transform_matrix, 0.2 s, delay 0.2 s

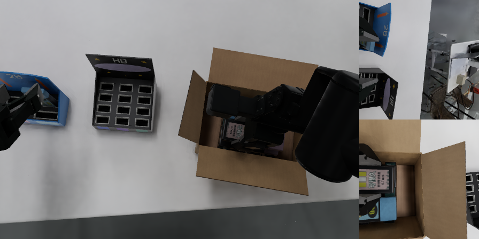R 471 -101 99, 1 27 -96, 98 -18 -4, 45. L 513 296 228, 75 -18 -64, -6 -98 21, 59. Camera 326 28 803, 24 -1 -97, 0 -100 0
right matrix: 0.183 0.983 0.010 0.471 0.945 -0.179 0.273 -0.101 0.270 -0.041 -0.962 0.099; gripper: 0.045
left matrix: 0.664 -0.058 0.745 0.513 0.119 -0.976 -0.182 0.296 0.738 0.210 -0.641 0.228; gripper: 0.059

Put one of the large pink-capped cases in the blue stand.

right matrix: 0.182 0.983 0.015 0.476 0.944 -0.179 0.278 -0.102 0.276 -0.036 -0.960 0.152; gripper: 0.032
left matrix: 0.641 -0.050 0.766 0.507 0.229 -0.940 -0.253 0.280 0.732 0.338 -0.591 0.233; gripper: 0.060
